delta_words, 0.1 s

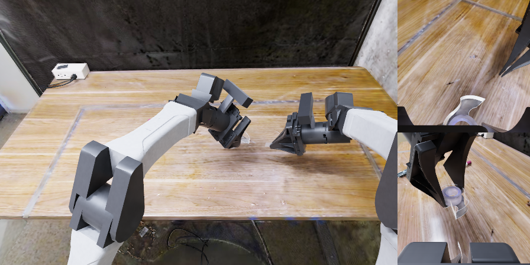R 208 550 450, -84 43 33, 37 0 93, 1. L 83 540 474, 66 66 36, 49 -1 -87, 51. Camera 635, -2 73 68, 100 3 0

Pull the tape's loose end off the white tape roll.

R right 8 up 5 near 1 tipleft 1 close 1 L right 0 close 42
